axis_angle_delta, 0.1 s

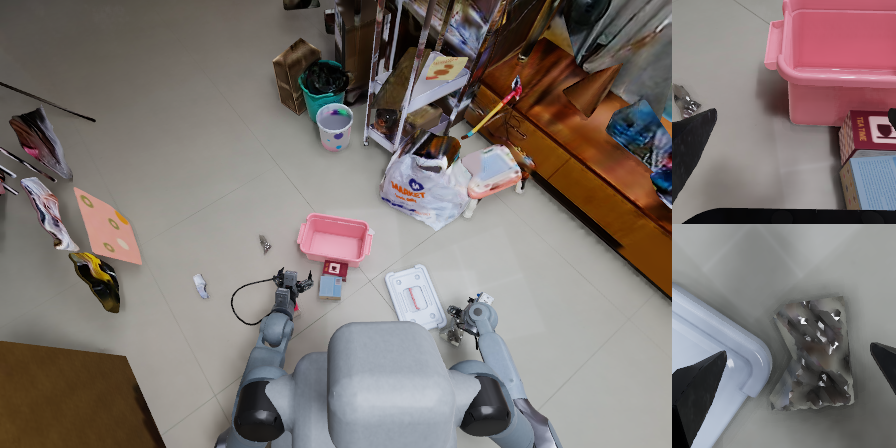R 250 -423 84, 13 -10 -99, -61 -79 0, 90. L 427 212 240, 82 -12 -56, -15 -99 0, 101. Camera 32 57 1492, 42 0 -91, -2 -100 -1

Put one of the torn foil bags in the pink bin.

right position: -1.6 -1.2 -1.3; rotation: 0.19 0.55 -0.81 1.9; gripper: 8.9
